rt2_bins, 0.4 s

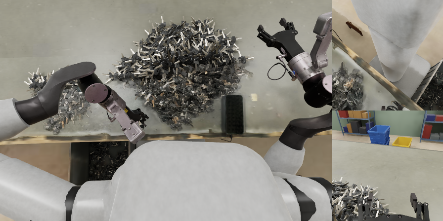R 467 -323 237, 93 28 -26, 28 -96 -2, 71. L 176 121 87, -38 -38 -84, -66 75 -4, 24. Camera 124 26 788, 15 -1 -99, -4 -100 0

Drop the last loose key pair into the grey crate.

0 128 128 128 128 128 128 0 126 218 127 118 111 166 255
